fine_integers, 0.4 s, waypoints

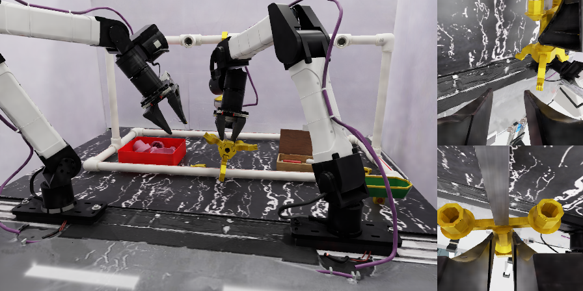R 187 -48 129, -36 10 -93, 17 -97 -18, 20. L 146 70 188, 21 -55 -81, 12 -81 58, 42. Camera -589 -155 383, 94 15 -31, 16 -99 0
18714,-4760,12940,-29342,-3023,5369,2045,14554,6961,18789,25152,2433,2168,4186

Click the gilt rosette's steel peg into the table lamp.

20334,1419,14219,-27573,2750,4261,581,17644,19471,15104,28490,-591,4153,4220
